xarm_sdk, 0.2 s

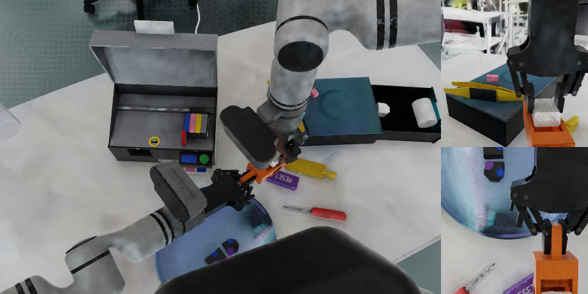R 314 -184 131, -2 -7 -100, 95 31 -4, 29. L 291 -115 101, 27 -88 -40, -95 -31 3, 10. Camera 101 10 725, 40 -14 -91, -34 -94 0
right.set_servo_cartesian([314.1, -183.7, 131.0, -177.6, 3.4, 108.1])
right.set_gripper_position(388)
left.set_servo_cartesian([290.6, -114.7, 100.6, 175.0, -66.4, -67.2])
left.set_gripper_position(131)

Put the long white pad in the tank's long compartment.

right.set_servo_cartesian([313.2, -182.7, 124.2, -177.6, 3.4, 108.0])
right.set_gripper_position(243)
left.set_servo_cartesian([290.7, -114.5, 100.4, 175.0, -66.4, -67.2])
left.set_gripper_position(0)
